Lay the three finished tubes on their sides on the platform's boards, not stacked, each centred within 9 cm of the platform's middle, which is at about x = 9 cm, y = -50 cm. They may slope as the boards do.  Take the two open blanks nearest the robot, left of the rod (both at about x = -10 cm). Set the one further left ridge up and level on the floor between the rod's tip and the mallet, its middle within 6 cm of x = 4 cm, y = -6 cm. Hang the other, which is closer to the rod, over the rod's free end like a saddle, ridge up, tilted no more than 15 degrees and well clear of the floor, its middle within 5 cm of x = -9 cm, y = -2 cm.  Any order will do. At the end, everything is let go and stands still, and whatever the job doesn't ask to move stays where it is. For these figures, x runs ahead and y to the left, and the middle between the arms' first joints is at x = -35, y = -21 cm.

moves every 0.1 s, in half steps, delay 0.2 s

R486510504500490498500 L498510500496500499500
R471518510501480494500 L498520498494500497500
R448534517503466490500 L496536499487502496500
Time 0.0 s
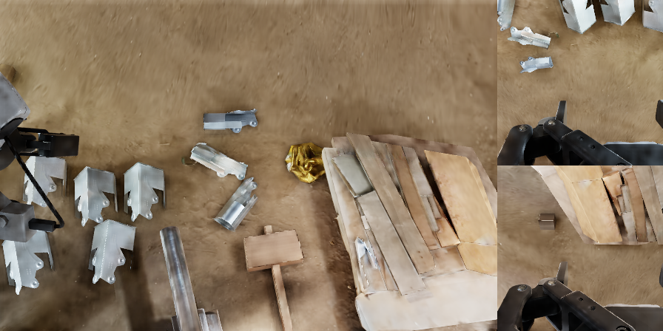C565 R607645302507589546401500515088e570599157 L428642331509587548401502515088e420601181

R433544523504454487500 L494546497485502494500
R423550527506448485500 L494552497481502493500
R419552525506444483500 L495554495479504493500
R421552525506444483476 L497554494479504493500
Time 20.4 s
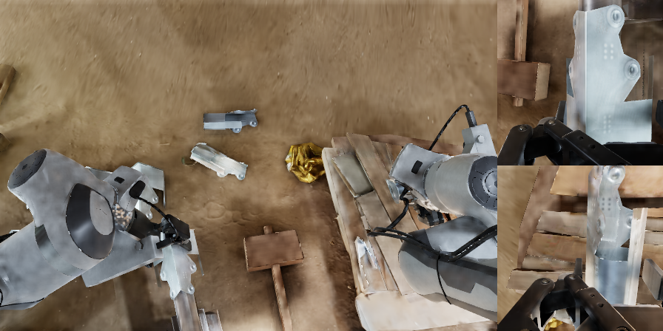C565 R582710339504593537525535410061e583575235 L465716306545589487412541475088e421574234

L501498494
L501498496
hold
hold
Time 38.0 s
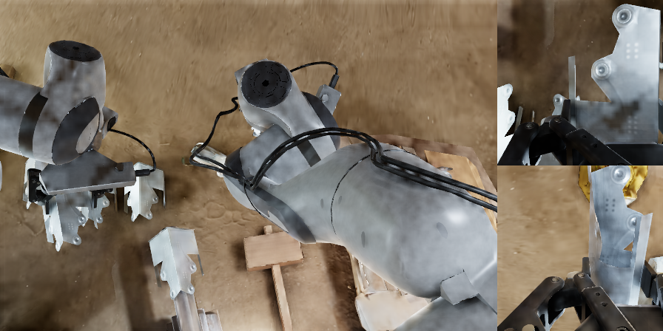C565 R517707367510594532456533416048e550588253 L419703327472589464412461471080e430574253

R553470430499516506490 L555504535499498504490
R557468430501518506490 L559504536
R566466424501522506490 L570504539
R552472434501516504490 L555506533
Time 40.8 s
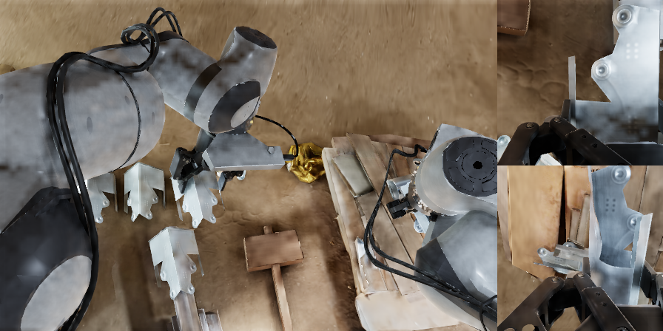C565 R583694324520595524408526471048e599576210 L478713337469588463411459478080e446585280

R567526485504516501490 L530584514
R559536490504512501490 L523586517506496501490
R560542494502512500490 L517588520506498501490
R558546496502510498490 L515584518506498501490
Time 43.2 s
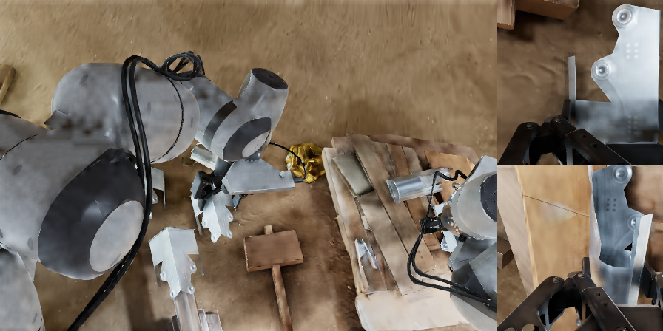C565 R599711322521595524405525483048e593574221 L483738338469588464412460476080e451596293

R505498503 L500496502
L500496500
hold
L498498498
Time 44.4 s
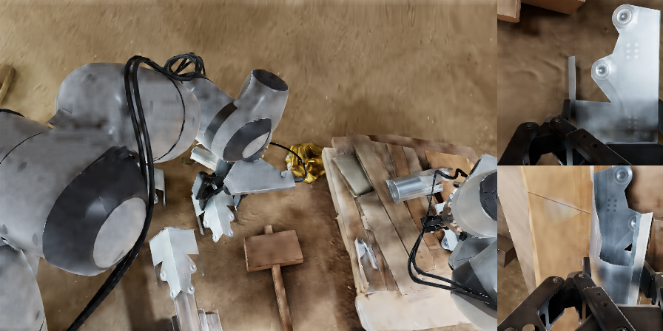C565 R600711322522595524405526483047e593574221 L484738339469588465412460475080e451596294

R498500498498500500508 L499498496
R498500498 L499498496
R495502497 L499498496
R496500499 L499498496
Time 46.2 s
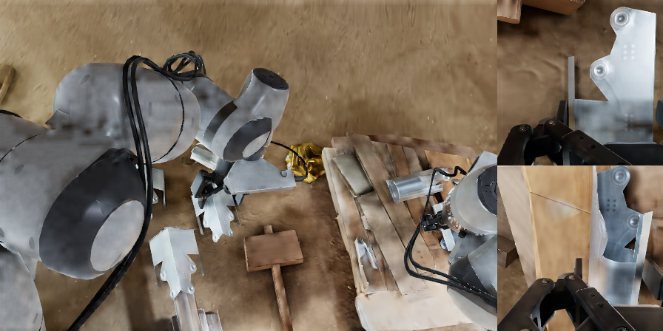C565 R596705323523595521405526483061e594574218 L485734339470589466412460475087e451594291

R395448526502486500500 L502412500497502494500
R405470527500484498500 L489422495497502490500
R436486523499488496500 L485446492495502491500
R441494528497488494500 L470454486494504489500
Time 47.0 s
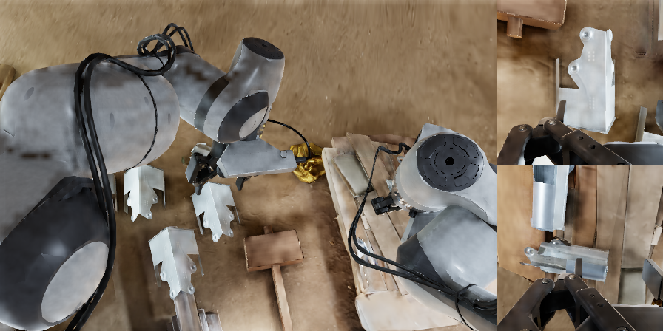C565 R569696329519595524409526469061e592574219 L482716339476591467409467475087e445584279

R435510541499488492500 L458466486502504482500
R423512545497486494500 L451466484503504479500
R439510539499488494500 L458474490502504484500
R437512543499488494500 L456474490504504483500
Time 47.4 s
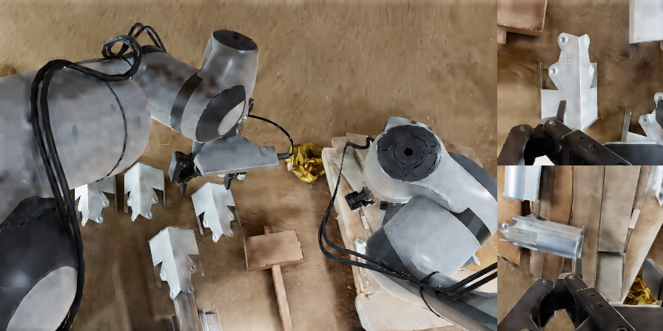C565 R560697332519595524411527463061e587574224 L477711337482593467407473475087e442581273

R433514543499486494500 L456474488504506481500
R422514547499484494500 L450472487503506479500
R437512543499488496500 L458478492504504483500
R434514545499488494500 L456476492504504483500
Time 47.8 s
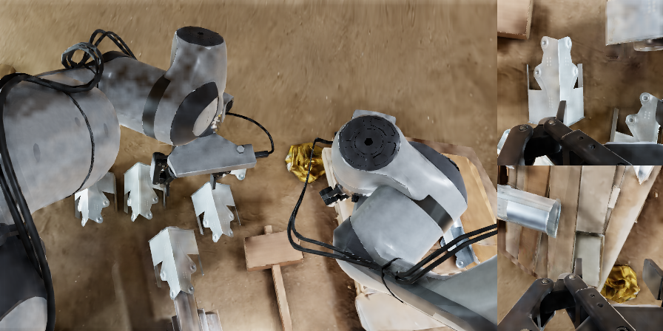C565 R549698335519595524414528456061e580574229 L470708335488594468405480476087e438578266

R430514548499488494500 L454474490504504483500
R420514549499486494500 L450472489506506481500
R437514543501488496500 L461476493504504483500
R435516543499488494500 L459476493506504483500
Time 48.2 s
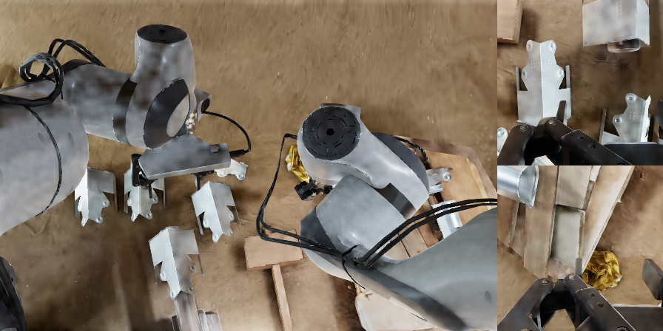C565 R538699339518595524418528450061e573576235 L463704334495595469404487476087e436575259

R431518544499486494500 L456474492506504483500
R422516549499486494500 L450472491506506481500
R437514543499488494500 L459476493504504485500
R435518543499488494500 L456474492504504483500
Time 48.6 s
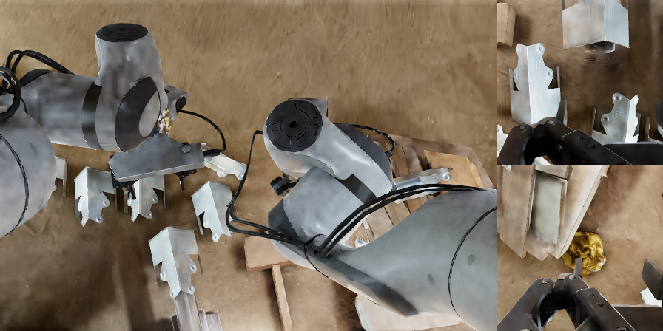C565 R527701343518595525422529444061e565578239 L456701332501596471403494477087e433574252

R432520546499488494500 L456472490504504483500
R424522547499486494500 L450470489504506481500
R439518541499490494500e455530542 L460474489502506486500
R435522543499488494500e456534544 L458470486502506484500
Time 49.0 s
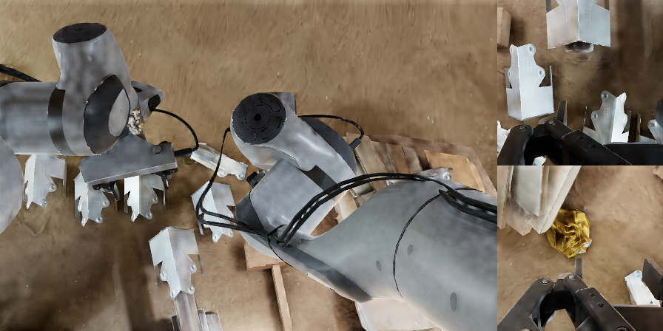C565 R514703348517595525428530437061e557582244 L448697331509596474403503477087e431573245

R432524546499488494500 L457466484500506484500
R426526552499486496500 L451464482500506482500
R444522548497490496500 L460468485500504484500
R442528548497490496500 L460468485500504484500
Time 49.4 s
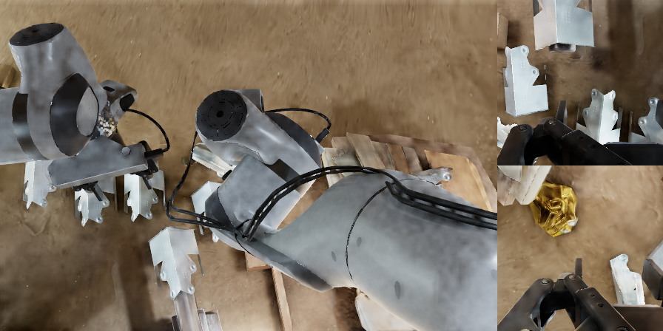C565 R503705351517595526433531432061e550586248 L442694329515596475403510479087e429573241

R438530551497488496500 L457466484500504482500
R427532554497486496500 L451464482500506482500
R442528546499490496500 L460470485500504484500
R442532548499490496500 L460468487500504484500
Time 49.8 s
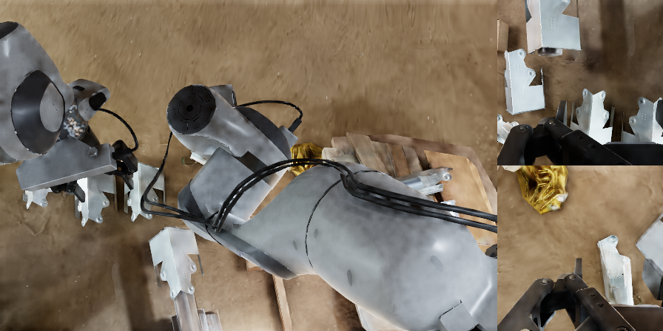C565 R494708354517595526438530428061e545590252 L436691328521595476404516479087e428573237

R444534548499490496500 L462470487500506484500
R446534546497490496500 L462470487500506484500
R449532543498490498500 L464470491500504486500
R459528542500492498500 L471472492500504488500
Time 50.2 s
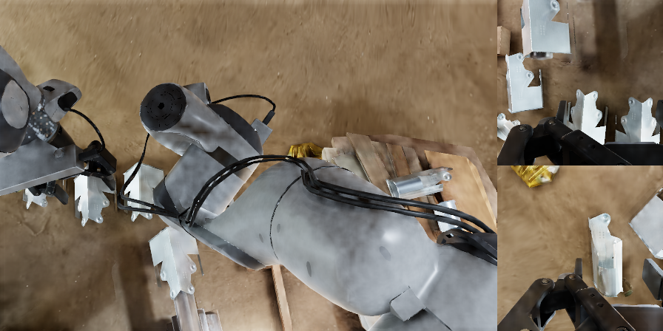C565 R483712358517595526444531423061e539597257 L429688326528593477405523480087e427573234

R469524539 L477474495499504490500
R477520535500496500500 L481476496499504490500
R482516531 L484478500499504492500
R486514528 L484478500499504492500
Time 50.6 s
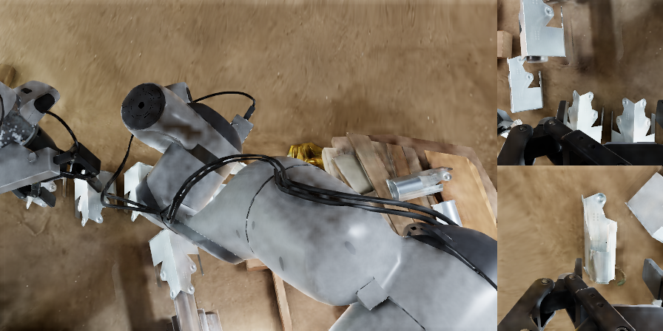C565 R478715360517595526447531421061e535602259 L426686324531593478406527481087e426574232

R488512528498498500500 L484478502497504492500
R489512526 L482476502497504492500
R489514526 L482476502497504492500
R493512525 L484478504497504494500
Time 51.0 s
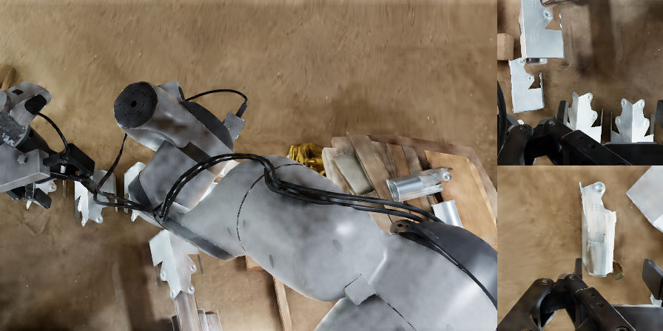C565 R475716361517595526449531420061e533604261 L424685324533592478406529481087e426574232

R499512522 L489482506
R503508520 L493482505
R505506520 L493484505
R506506517 L493484505
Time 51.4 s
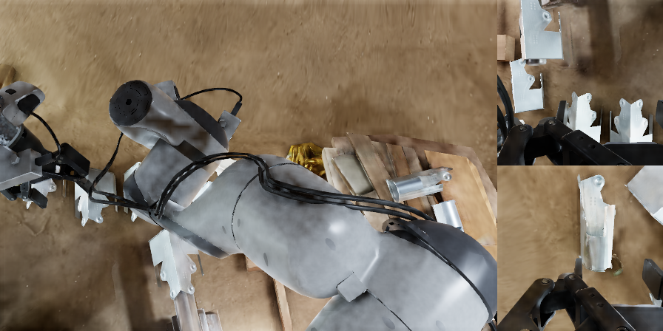C565 R473716362517595526449531419061e533606262 L424685324533592478406530482087e426574232

R506506517 L493486507
R506506515 L495492507
R506504511 L499500506
R501502506 L501506504
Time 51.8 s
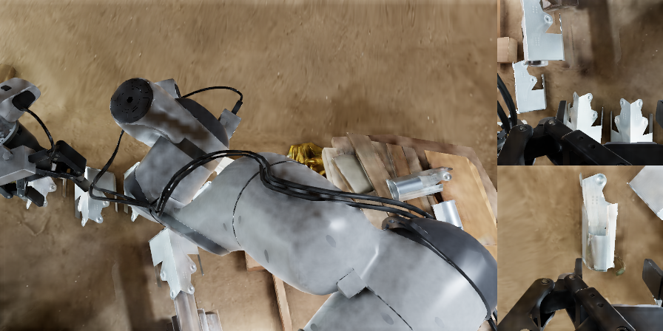C565 R474717364516595525448530420061e533607263 L423682324534591477407531483087e426574232

L500506502
L500506502
L500502500
hold
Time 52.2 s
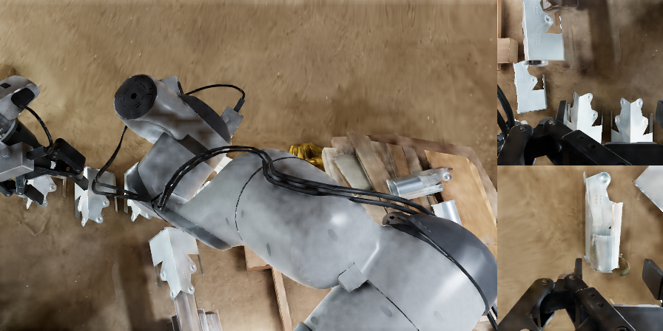C565 R474717365516595525448530420061e533607264 L423683324534591476406531483087e426574233

hold
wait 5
R507526505502498498500
R512554513
R515576518
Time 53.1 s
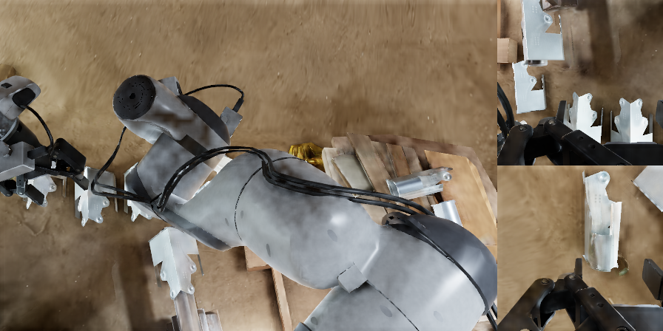C565 R474717365516595525449530420061e533608264 L423683324534591475406531483087e426574234

R513582524
R510576529
R506560529
R502546528
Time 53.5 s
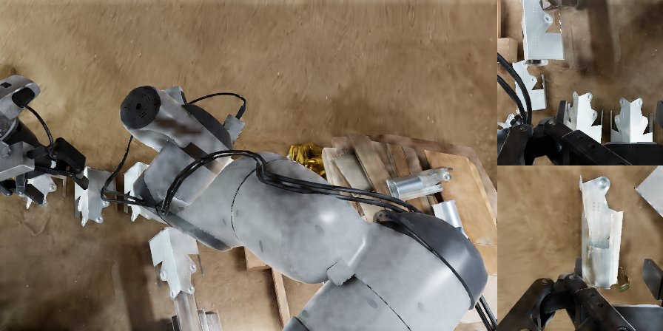C565 R477728365518595524450530419061e531612266 L423683324534591476406531483087e426574234

R498534527
R497524525
R497522523
R497520521
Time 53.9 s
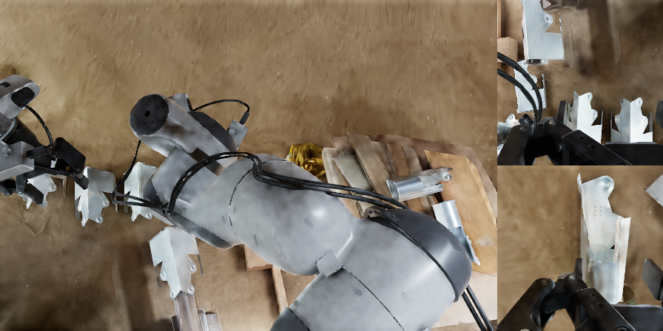C565 R478734367518595524450530419061e530616268 L423683324534591476406531483087e426574233

R499522520
R499522520
R499522520
R498516518
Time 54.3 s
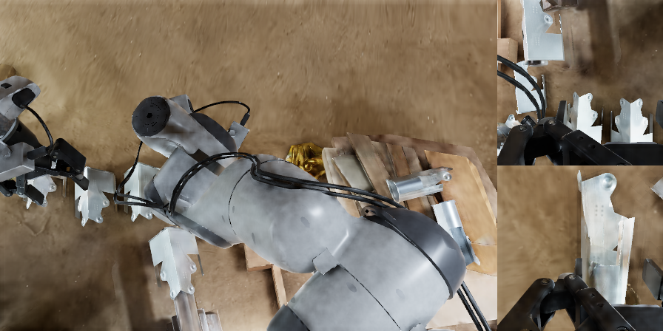C565 R478737368518595524450530419061e530617269 L423683324534591476406531483087e426574233

R496512519
R496508517
R496506515
R496504515
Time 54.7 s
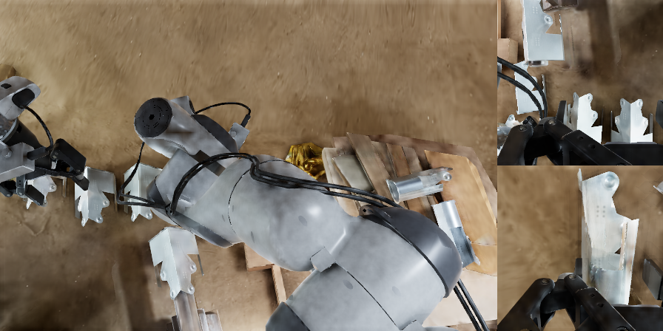C565 R478738368518595525450531419061e530618270 L423683324534591476406531483087e426574233

R496504515
R498504512
R499504508
R499502504
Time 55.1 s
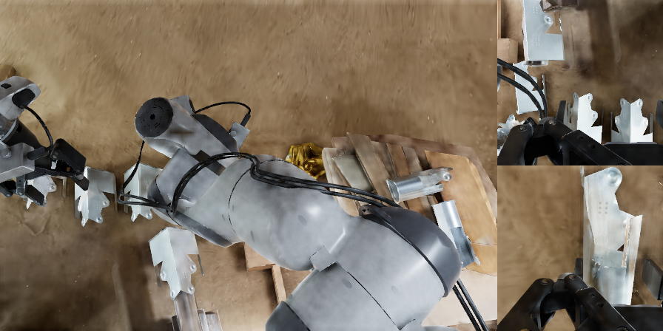C565 R478738370517595526450531419061e530619270 L423683324534591476406531483087e426574233

hold
hold
hold
hold
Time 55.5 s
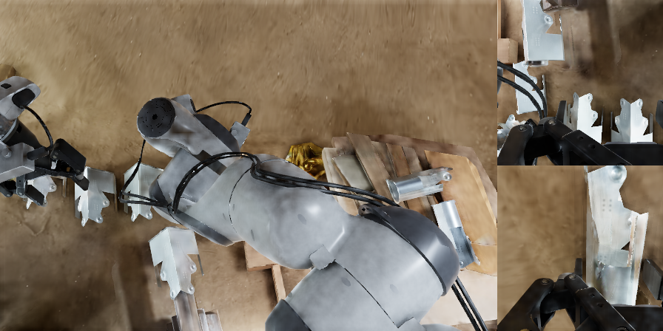C565 R478738370517595526450531419061e530619270 L423683324534591476406531483087e426574233

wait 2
R499500496500500500460
R499500496500500500460
R499500496500500500460
R501500496498500500460
R501500496498500500460
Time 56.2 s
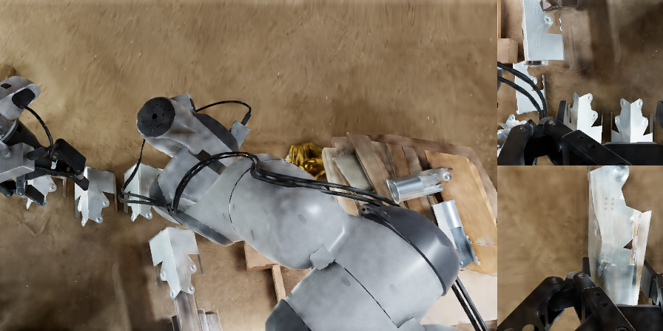C565 R478738370517595526450531419048e530619270 L423683324534591476406531483087e426574233

R501500496498500500460
R501500496
R501500496
R501500496
R501502496
R499488494
R499476492
R496446488
R494416485
R493390479
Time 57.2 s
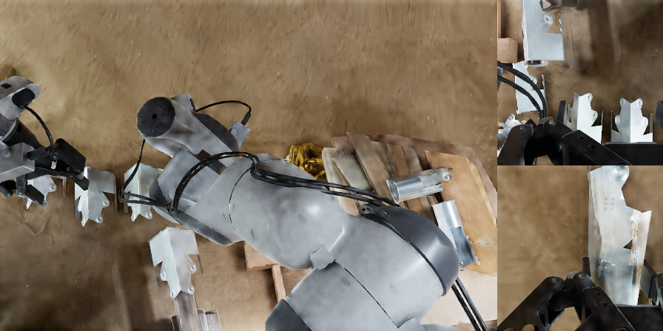C565 R477738371516595527450531420048e530618270 L423683324534591476406531483087e426574233

R495378475
R498406474
R505442475
R509476477
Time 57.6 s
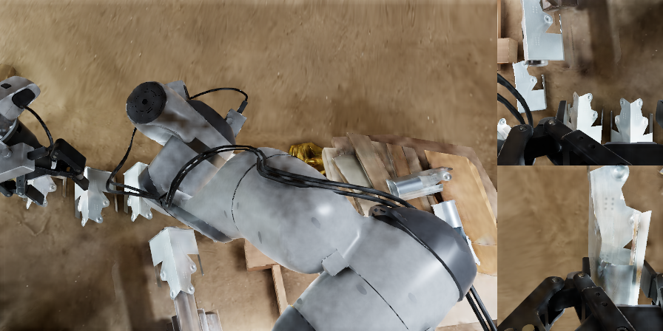C565 R475723370516595527449532420048e532613268 L423683324534591476406531483087e426574233

R509494481
R508498485
R504494487
R501488492
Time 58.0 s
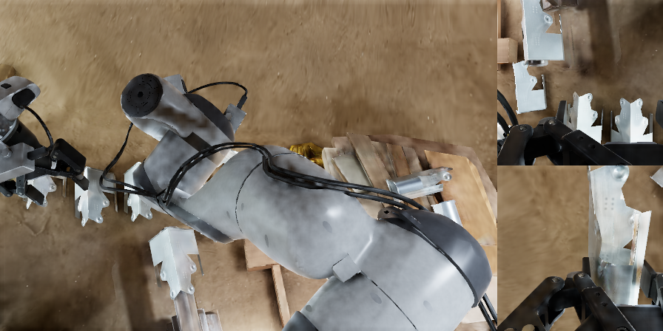C565 R476721368517595526449531420048e533610266 L423683324534591476406531483087e426574233

R501488496
R502490498
hold
hold
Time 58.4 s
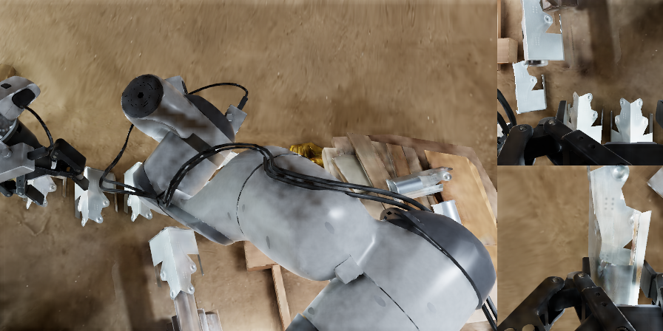C565 R476720367516595526450530419048e533609266 L423683324534591476406531483087e426574233

R500504502
R498504502
R499504504
R499504504
R499502504
R499502504
R499502504
R499502504
R521496489504506499490
R543488474504512497490
R565478459506516497490
R578466447508520497490
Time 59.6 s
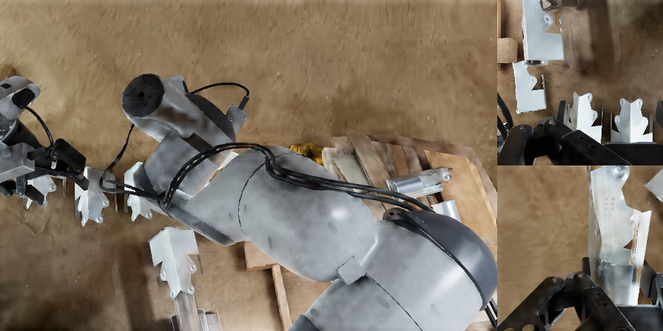C565 R478720366517595525449530420048e534607264 L423683324534591476406531483087e426574233

R585458440510520499490
R566464451510516499490
R569464446510516499490
R573466446510516499490
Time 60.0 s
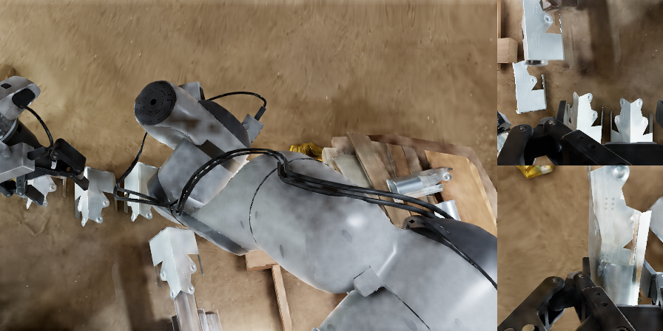C565 R488717360522595524442533425048e537601260 L423683324534591476406531483087e426574233

R581466441512518498490
R562470453510514501490
R564468451510514501490
R566466449510516501490
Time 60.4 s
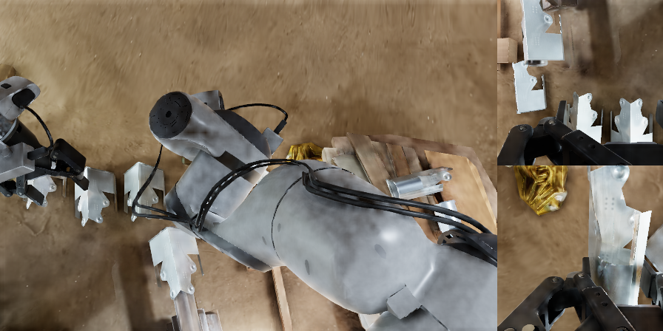C565 R498714354526593525437536431048e541594254 L423683324534591476406531483087e426574233

R575464445512518500490
R559470456510514501490
R560470451510514501490
R564468449510514501490
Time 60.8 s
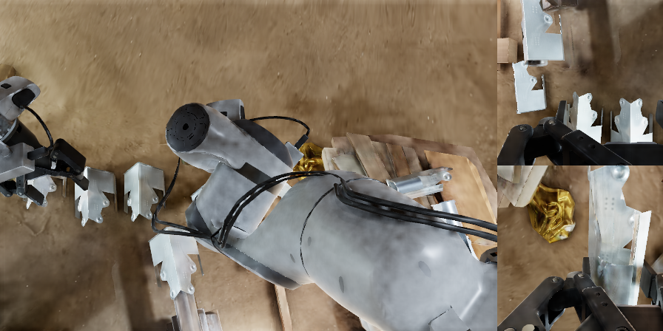C565 R507710347529592525433538437048e547588249 L423683324534591476406531483087e426574233

R575466443512518500490
R559470456510514501490
R562468453510514501490
R566464451510516499490
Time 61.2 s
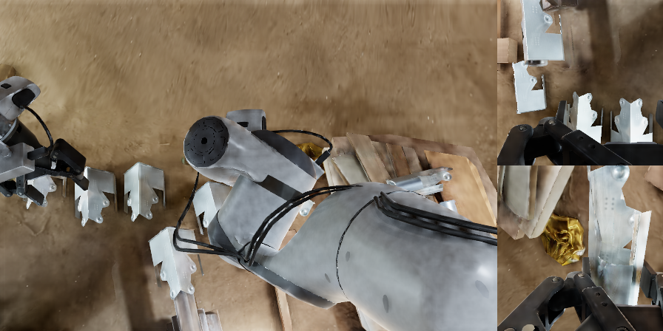C565 R516707341532591525428540443048e553583244 L423683324534591476406531483087e426574233

R577464445510518497490
R561468455508514499490
R563468455508514499490
R568466454510516499490
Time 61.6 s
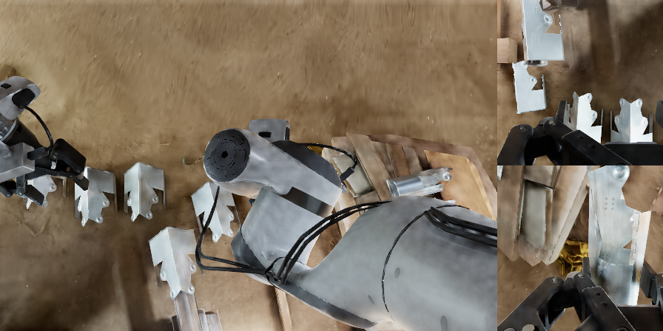C565 R526704335535590525425543449048e560579239 L423683324534591476406531483087e426574233

R580464451512518498490
R561470461510514499490
R565470461510514501490
R574470462510516499490
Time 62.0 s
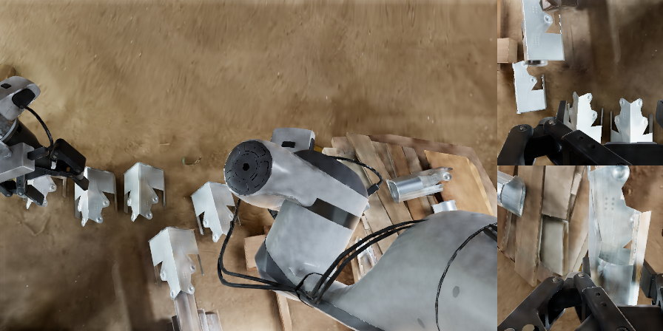C565 R536702329538589524422545456048e568576234 L423683324534591476406531483087e426574233

R585470460512518498490
R569474470510514499490
R573476474510516501490
R580476477512516498490
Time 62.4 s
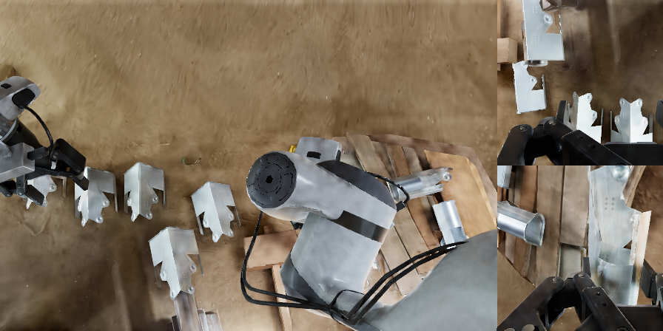C565 R546699323541588522420547464048e577574229 L423683324534591476406531483087e426574233

R592478477512518498490
R573480484512514498490
R577486489512516500490
R582492495512516498490
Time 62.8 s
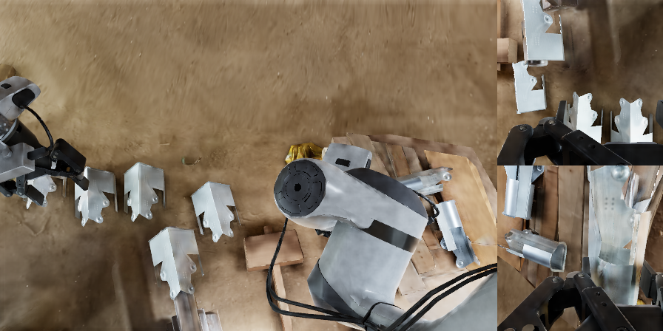C565 R557698320544587521418549471048e584574224 L423683324534591476406531483087e426574233

R595498499512518498490e526500466
R575498502510514499490e519500473
R569512505510512499490
R558524508512510498490
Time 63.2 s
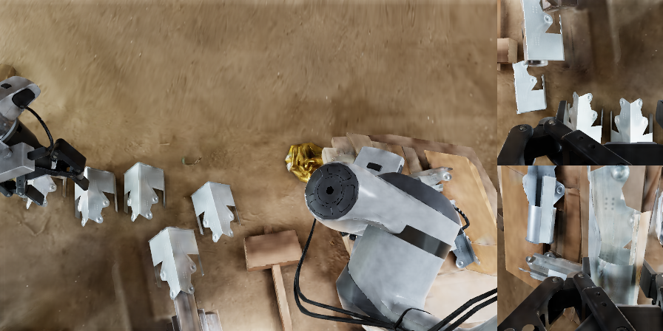C565 R570699318547586518416550478048e588574222 L423683324534591476406531483087e426574233

R556532511512508498490
R552536513510508501490
R536526515508506501490
R524528517508504501490
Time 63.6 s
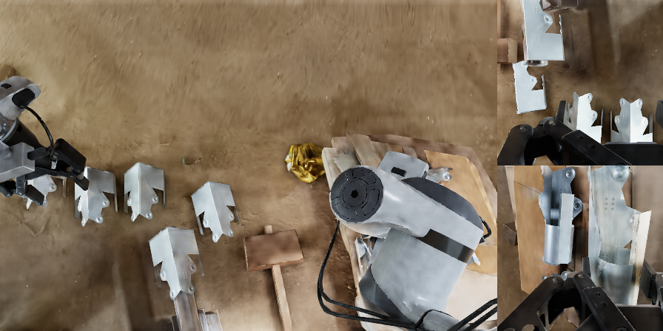C565 R577702318548586518416551483048e588574221 L423683324534591476406531483087e426574233

R515528520508502499490
R511530521508500499490
R513530518506500499490
R511524519506500499490
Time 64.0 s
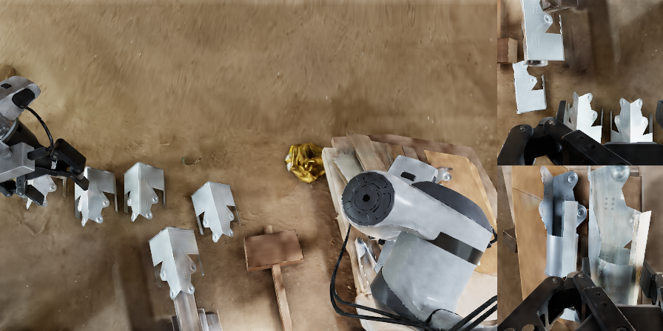C565 R580706318548586518416551484048e587574223 L423683324534591476406531483087e426574233

R511522519506500501490
R511520519506500501490
R511518519506502501490
R511518519506502499490
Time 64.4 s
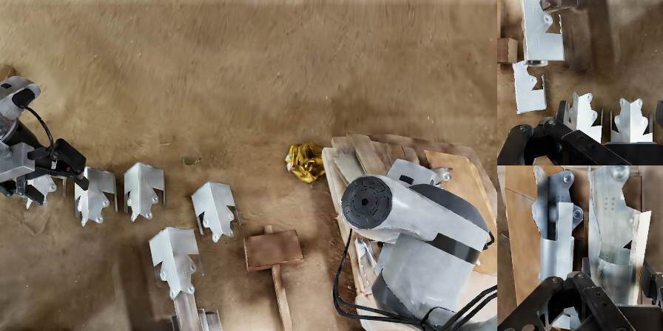C565 R581709318548586518416551484048e585574226 L423683324534591476406531483087e426574233

R509516519508500499490
R507512519508500499490
R507508519506500501490
R504504518506500501490
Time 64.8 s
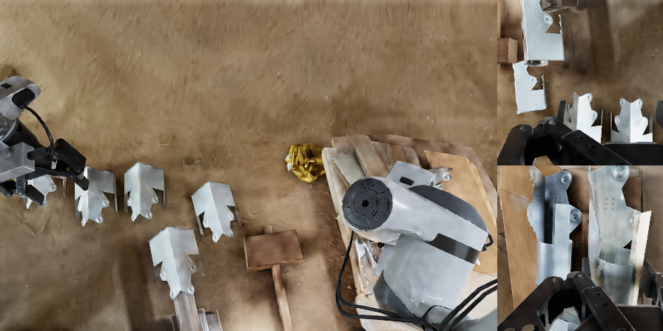C565 R581711318549585518416552484048e584574227 L423683324534591476406531483087e426574233

R506502517506500501490
R504502518506500501490
R506502515
R504502512
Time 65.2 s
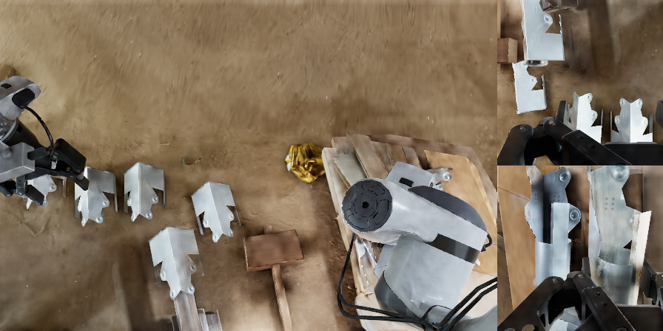C565 R582711319548585520415551485048e583574228 L423683324534591476406531483087e426574233

R501500508
R499498506
R499498504
hold
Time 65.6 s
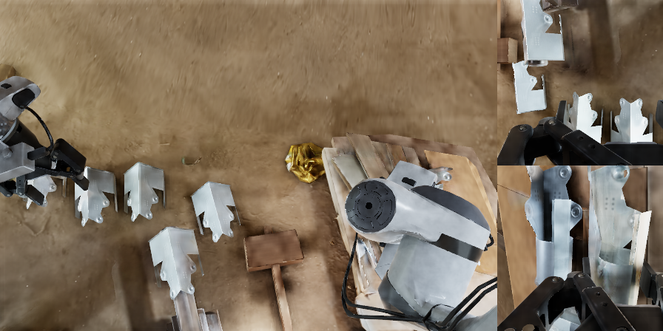C565 R582712320548585520415551486048e583574228 L423683324534591476406531483087e426574233

hold
hold
hold
R498500498500500500514
R498500498500500500514
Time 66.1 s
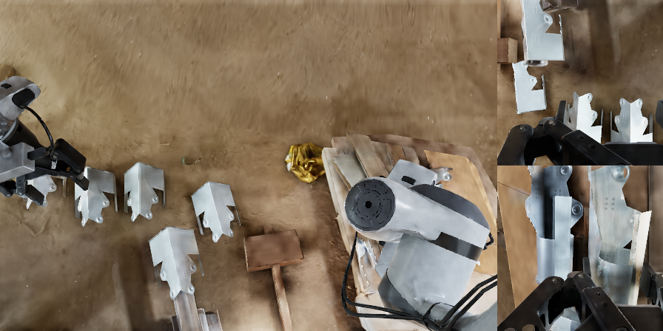C565 R582711321548585521415551486048e583574229 L423683324534591476406531483087e426574233

R498500498500500500514
R498500498500500500508
hold
hold
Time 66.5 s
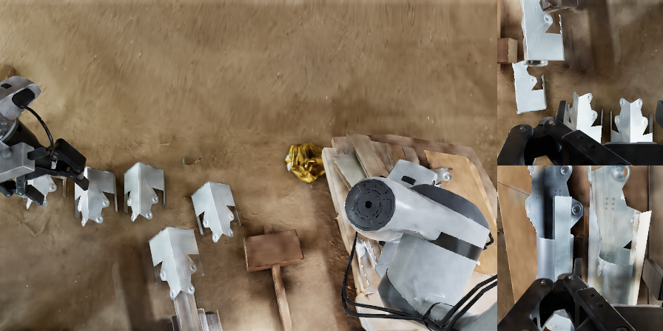C565 R582711321548585521415551486062e583574228 L423683324534591476406531483087e426574233

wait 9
R487476496
R473452494
R459410497
R452374502
R462350517
